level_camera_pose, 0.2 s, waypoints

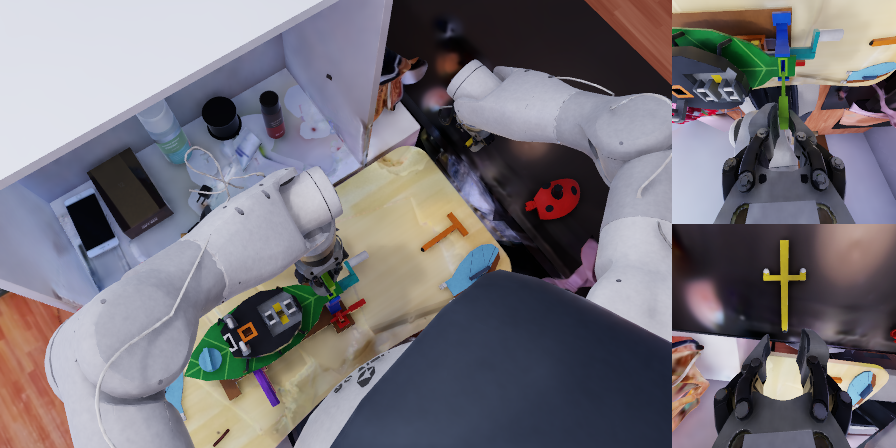R 299 1099 548, 19 97 17, 68 0 -73, 37. L -15 943 194, 14 97 -21, 85 -1 52, 11. Camera 1150, 0 95 30, 100 0 0
R575775387519597517568500427037 L496736299514597479585499552011

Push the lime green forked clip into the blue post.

R575775387519597517568500427036 L496738299513597479585499552000
